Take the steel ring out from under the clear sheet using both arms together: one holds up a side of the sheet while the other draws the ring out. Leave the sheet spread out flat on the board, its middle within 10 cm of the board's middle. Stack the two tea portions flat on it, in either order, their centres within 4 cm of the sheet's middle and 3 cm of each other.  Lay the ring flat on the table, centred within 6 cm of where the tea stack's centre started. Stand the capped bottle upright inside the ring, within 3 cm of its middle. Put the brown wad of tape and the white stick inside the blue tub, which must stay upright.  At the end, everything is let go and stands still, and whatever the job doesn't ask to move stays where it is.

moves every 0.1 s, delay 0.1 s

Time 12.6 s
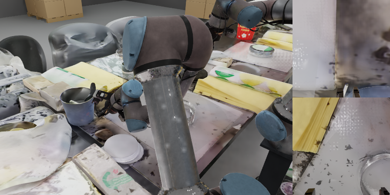C531 R569601506483597520480517403087 L447660476445571545436500423015

hold
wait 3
L494506505
L489511510
L486515512
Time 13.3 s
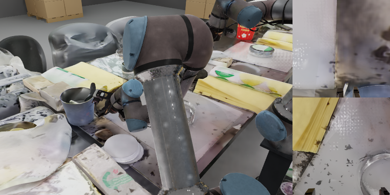C531 R569601506483597520480517403087 L447659476445570545436500423015

L486518513
L487516511
L489515509
L493511506500500500486
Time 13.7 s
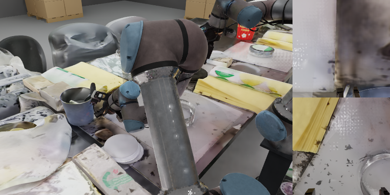C531 R569601506483597520480517403087 L444663479445570545436500423015

L495508504500500500486
L497505502499501500486
L499503501
L499503501499501500492
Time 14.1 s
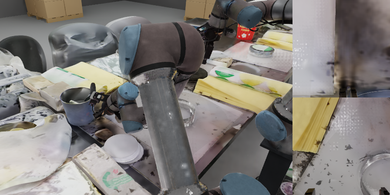C531 R569601506483597520480517403087 L443664480445570545436500423006

L500503500
L500503500
L500503500
L500502499
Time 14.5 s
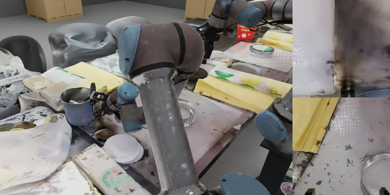C531 R569601506483597520480517403087 L442664480445570545436500423004

L501502499
L501502499
L501502499
L501502499
L501502499
L501502499
L501502499
L501502499
L501502499
L501502499
L501502499
L501502499
L501502499
L501502499
L501502499
L501502499
L506495495
L511488491
L519477484
L525466479
L528453477500500499497
L530445475
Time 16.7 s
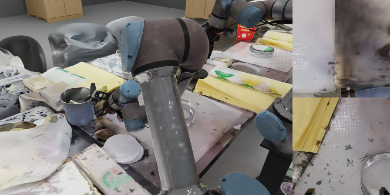C531 R569601506483597520480517403087 L446661477446571545436499424004

L527432478497502496497
L523422481495504494497
L512411487491507490497
L502403493489509487497
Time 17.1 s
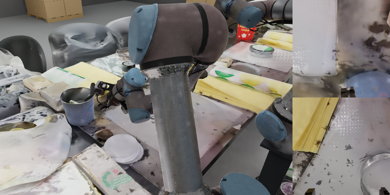C531 R569601506483597520480517403087 L453646472449574544434499425004

L475412500487511486497
L452424507485513485497
L434447511487513486497
L423466513488513488497
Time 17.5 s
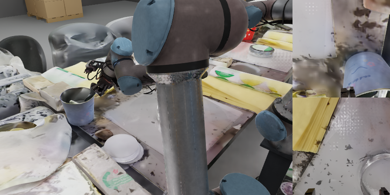C531 R569601506483597520480517403087 L448626472461583539428499431004

L430483512491510491497
L439492510493508493497
L458497507495505496497
L474499504497503497497
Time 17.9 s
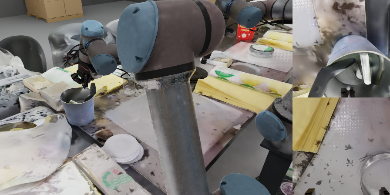C531 R569601506483597520480517403087 L430620475473590534421500438004

L486499502
L493499501
L497499501
hold
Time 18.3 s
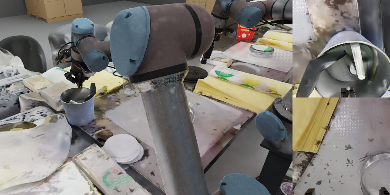C531 R569601506483597520480517403087 L427620476475591533421500439004

hold
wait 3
L498507503
L496514506
L493527512
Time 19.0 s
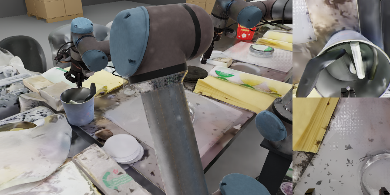C531 R569601506483597520480517403087 L426620476475591533420500439004

L491537516
L491543516
L492545514
L494543510
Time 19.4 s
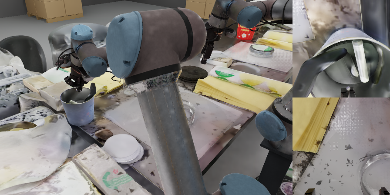C531 R569601506483597520480517403087 L424628479475591533420500439004

L495539508
L497529505
L499520503
L499511501500500500519
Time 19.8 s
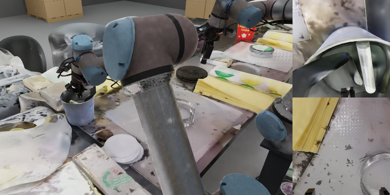C531 R569601506483597520480517403087 L423637481475591533421500439004

L500505500500500500519
L500502500500500500519
L500501500500500500519
L500500500500500500514
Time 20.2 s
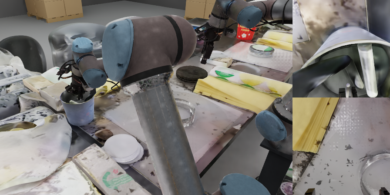C531 R569601506483597520480517403087 L423639482475591533421500439016

hold
hold
L500491500
L500482500
L501463499
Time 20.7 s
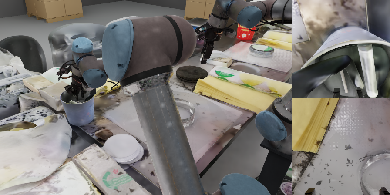C531 R569601506483597520480517403087 L423639482475591533421500439023

L502443498500499500500
L514443482498490496511
L525448466496480491511
L538473450493471487522
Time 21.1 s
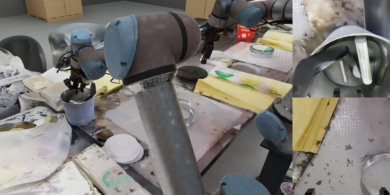C531 R569601506483597520480517403087 L424627480475592531423501436023

L546496438491464484522
L551516431490460482528
L554528428489457481523
L555534426489456480529
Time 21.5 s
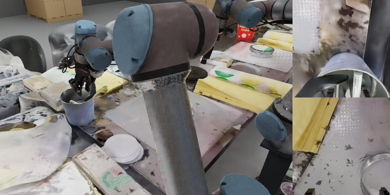C531 R569601506483597520480517403087 L434626467480596519442505418042

L556537426489456480523
L552540432490460482525
L548542438491464484519
L535541454493473488514
